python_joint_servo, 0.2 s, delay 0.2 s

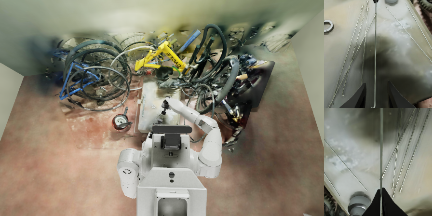R joints -40 -22 72 77 48 15 75, 519 -2 87, 0 0 -100, 37 93 0, 2. L joints -34 6 -16 -114 -8 35 4, 343 64 111, 66 -26 -71, -36 -93 0, 27. Camera 32 43 1557, 31 0 -95, 2 -100 0
right.servo_j([-0.691, -0.391, 1.264, 1.353, 0.843, 0.264, 1.313])
right.gripper.move(0.002)
left.servo_j([-0.591, 0.104, -0.286, -1.997, -0.134, 0.615, 0.071])
left.gripper.move(0.027)

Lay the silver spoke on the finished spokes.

right.gripper.move(0.000)
left.servo_j([-0.561, 0.096, -0.284, -1.952, -0.133, 0.604, 0.074])
